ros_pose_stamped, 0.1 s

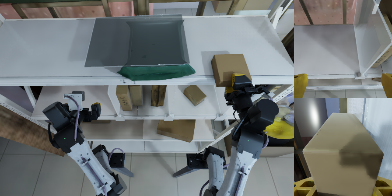R 244 -294 441, 100 10 1, 1 0 -100, 39. L 195 324 313, 84 -1 -55, -1 -100 1, 94. Camera -127 23 961, 48 3 -87, 2 -100 -2
right_pose: {position: {x: 0.2436, y: -0.2940, z: 0.4410}, orientation: {x: -0.521, y: 0.473, z: -0.476, w: 0.527}}
right_gripper: {position: 0.0394}
left_pose: {position: {x: 0.1953, y: 0.3242, z: 0.3134}, orientation: {x: 0.880, y: -0.003, z: 0.475, w: 0.006}}
left_gripper: {position: 0.0940}

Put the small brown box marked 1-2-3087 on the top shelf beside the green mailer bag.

right_pose: {position: {x: 0.2462, y: -0.2937, z: 0.4399}, orientation: {x: -0.527, y: 0.472, z: -0.471, w: 0.527}}
right_gripper: {position: 0.0000}
left_pose: {position: {x: 0.1954, y: 0.3242, z: 0.3136}, orientation: {x: 0.880, y: -0.003, z: 0.475, w: 0.006}}
